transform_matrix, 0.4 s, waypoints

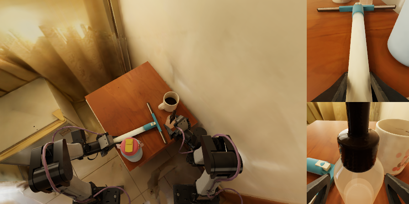R 337 -130 62, 75 60 -27, 62 -78 0, 73. L 255 154 12, 35 -83 -43, -92 -38 -1, 27. Camera 78 -18 927, 39 -2 -92, -3 -100 2
right matrix: 0.216 0.622 0.752 0.337 0.168 -0.783 0.599 -0.130 0.962 -0.003 -0.274 0.062; gripper: 0.073
left matrix: 0.159 -0.924 0.349 0.255 -0.398 -0.383 -0.833 0.154 0.904 -0.007 -0.429 0.012; gripper: 0.027

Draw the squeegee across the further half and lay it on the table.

right matrix: 0.305 0.617 0.725 0.324 0.232 -0.787 0.572 -0.141 0.924 -0.006 -0.383 0.070; gripper: 0.074
left matrix: 0.134 -0.924 0.357 0.259 -0.409 -0.380 -0.830 0.155 0.903 -0.035 -0.429 0.014; gripper: 0.000
